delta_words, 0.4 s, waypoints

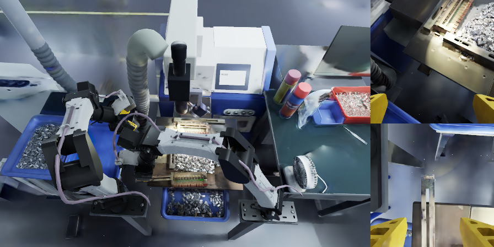R -162 781 311, -29 96 -2, -3 1 100, 49. L -217 703 489, 62 71 32, 46 -1 -89, 78. Camera 871, 0 83 55, 100 0 0

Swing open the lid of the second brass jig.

R right 10 down 6 away 5 tipright 2 open 1 L right 0 tipaway 0
